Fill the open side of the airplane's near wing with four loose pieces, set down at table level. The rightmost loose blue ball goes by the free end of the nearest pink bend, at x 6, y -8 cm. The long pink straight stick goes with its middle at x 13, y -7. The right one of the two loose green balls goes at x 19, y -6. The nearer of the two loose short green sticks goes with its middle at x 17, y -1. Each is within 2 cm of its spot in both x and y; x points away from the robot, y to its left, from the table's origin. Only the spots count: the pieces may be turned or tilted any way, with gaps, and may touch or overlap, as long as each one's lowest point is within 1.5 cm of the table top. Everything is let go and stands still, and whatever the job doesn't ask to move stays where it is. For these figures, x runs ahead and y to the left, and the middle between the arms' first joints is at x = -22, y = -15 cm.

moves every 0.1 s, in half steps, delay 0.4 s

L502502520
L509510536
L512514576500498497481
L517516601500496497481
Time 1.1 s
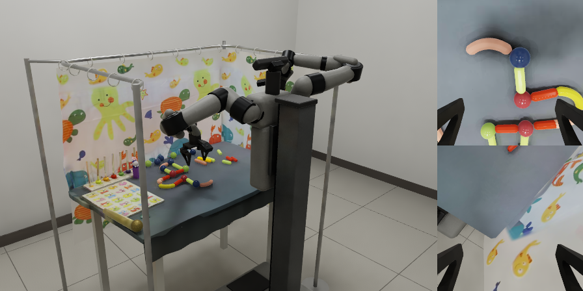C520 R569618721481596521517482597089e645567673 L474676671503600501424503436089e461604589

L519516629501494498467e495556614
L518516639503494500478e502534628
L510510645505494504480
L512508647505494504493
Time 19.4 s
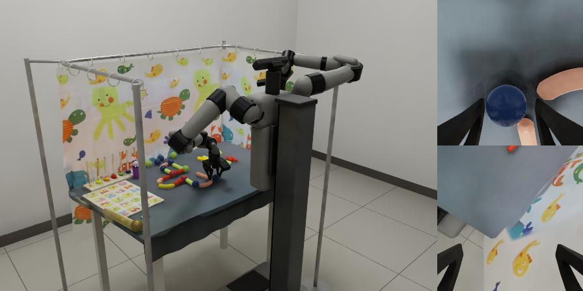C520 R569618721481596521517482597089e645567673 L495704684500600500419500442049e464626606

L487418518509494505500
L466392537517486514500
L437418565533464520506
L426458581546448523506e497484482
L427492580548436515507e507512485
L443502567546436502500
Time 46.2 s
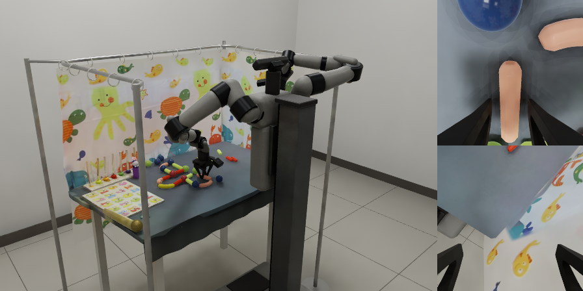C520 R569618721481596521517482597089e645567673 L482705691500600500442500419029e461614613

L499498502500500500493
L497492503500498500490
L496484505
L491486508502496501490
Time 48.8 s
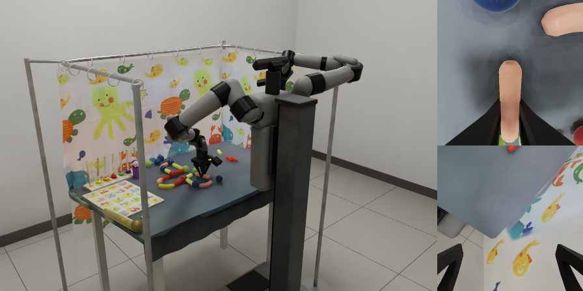C520 R569618721481596521517482597089e645567673 L480703693500600500444500417016e460614614

L504504498
L504504498
L503504497
L501504498
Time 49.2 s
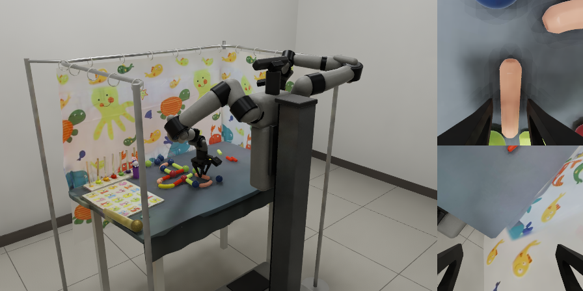C520 R569618721481596521517482597089e645567673 L479704693499600501444500417034e460614614

hold
hold
hold
hold
L500476500
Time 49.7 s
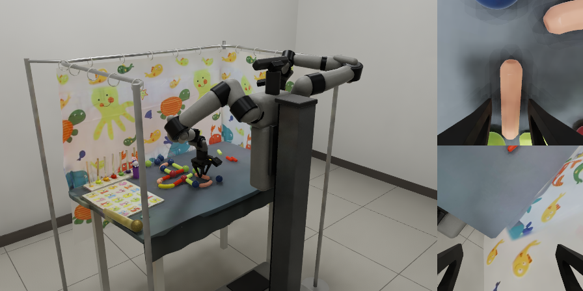C520 R569618721481596521517482597089e645567673 L479704693499600501444500417035e460614613

L500450500
L511424493500474500513
L512410489500446503513
L539440473500426500521
L560476454497416497515
L577502447495412496509
L580512450497414497500
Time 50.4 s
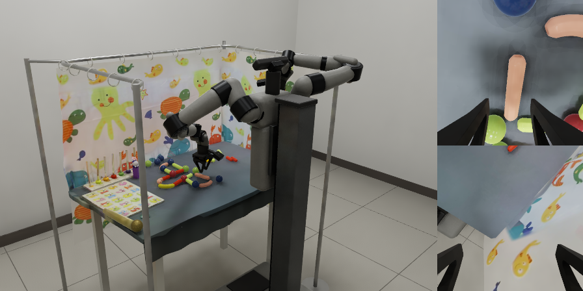C520 R569618721481596521517482597089e645567673 L481694693499600502456501410043e460611611

L570510465500444497500
L563504475500474494500
L530500489500490497500
L514498499e499496510
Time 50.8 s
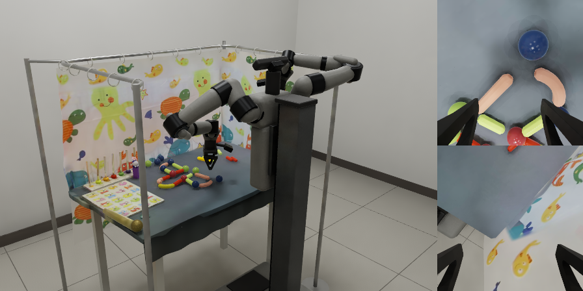C520 R569618721481596521517482597089e645567673 L491689685497600501517501401061e461611607

L506498500e499492507
L505500497
hold
hold
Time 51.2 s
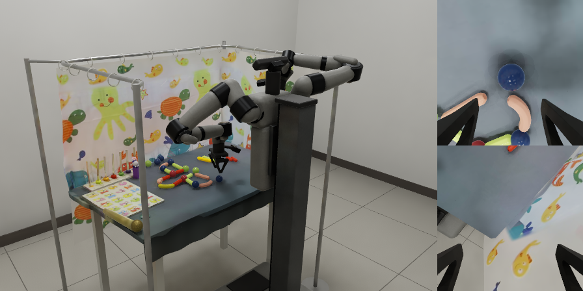C520 R569618721481596521517482597089e645567673 L500690681499600500536501407061e462617610

hold
hold
hold
hold
hold
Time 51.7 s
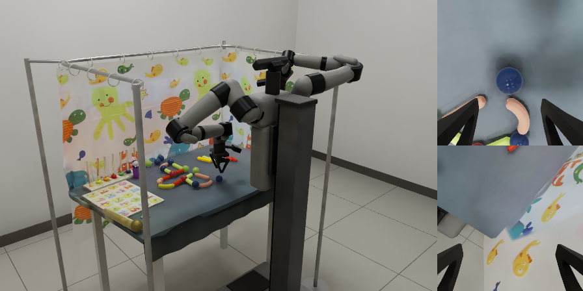C520 R569618721481596521517482597089e645567673 L501690681499600500536500407061e462616611

hold
L499516504
L496534507
L496542507
L502544504
L500534506
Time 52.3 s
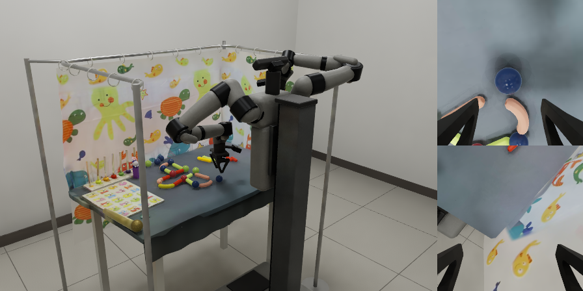C520 R569618721481596521517482597089e645567673 L501690681499600500536500407061e462616611

L502530501
L502524501
L500520503
L499510504e501500508
